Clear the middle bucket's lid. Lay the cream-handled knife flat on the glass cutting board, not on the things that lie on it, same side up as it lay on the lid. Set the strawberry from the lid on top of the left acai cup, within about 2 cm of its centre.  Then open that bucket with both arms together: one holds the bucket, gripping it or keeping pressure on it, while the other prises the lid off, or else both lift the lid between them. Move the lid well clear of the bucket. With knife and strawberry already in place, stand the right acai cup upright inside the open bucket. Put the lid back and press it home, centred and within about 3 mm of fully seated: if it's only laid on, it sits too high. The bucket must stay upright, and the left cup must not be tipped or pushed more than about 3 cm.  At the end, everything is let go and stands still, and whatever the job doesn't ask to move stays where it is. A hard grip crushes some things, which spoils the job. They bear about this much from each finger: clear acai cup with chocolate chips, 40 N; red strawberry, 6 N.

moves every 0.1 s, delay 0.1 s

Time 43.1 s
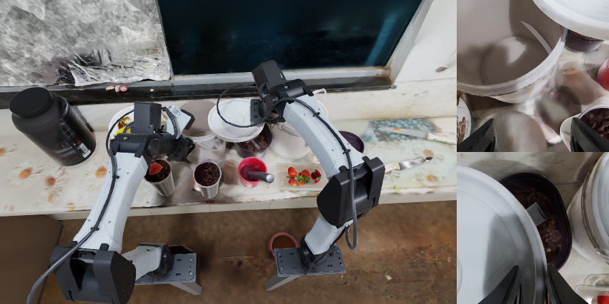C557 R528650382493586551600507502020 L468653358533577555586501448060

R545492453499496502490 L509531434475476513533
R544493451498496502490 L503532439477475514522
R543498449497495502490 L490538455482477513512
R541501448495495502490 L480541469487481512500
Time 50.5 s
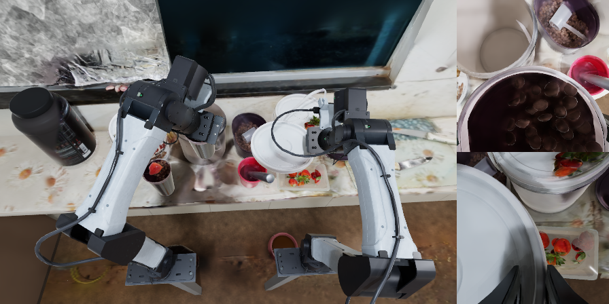C557 R559644353489586550599510505020 L480626353516586548594501467090

L499499498
L499499498
hold
hold
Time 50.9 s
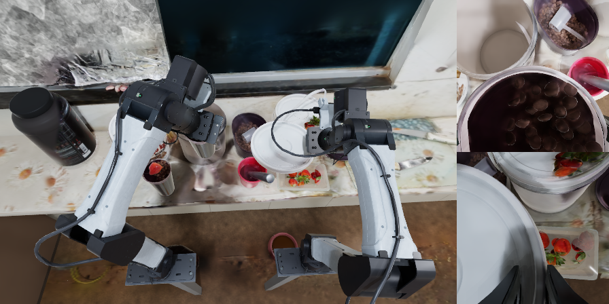C557 R559644353489586550599510505020 L480625353516586549594501467090

hold
L500502500
L500502500
L497502513500498500500
L495501525501497500500
L492500545503496500500
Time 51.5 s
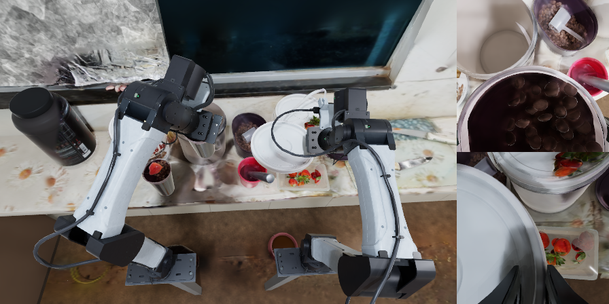C557 R559644353489586550599510505020 L478625354516585549595500470090

L493500561505496500500
L494500570506497499500
L494500571507497499500
L496510566504498500500
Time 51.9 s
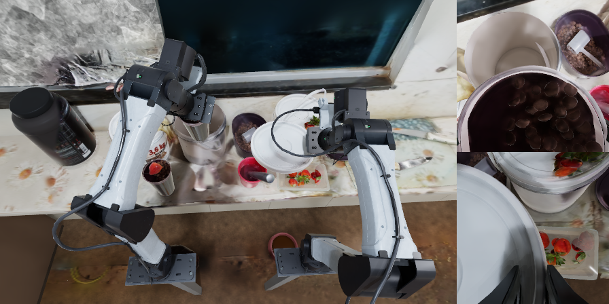C557 R559644353489586550599510505020 L474625370512584553597500477090

L498520560501500500500
L501538548495501501500
L504552539490502502500
L505559530488503503500
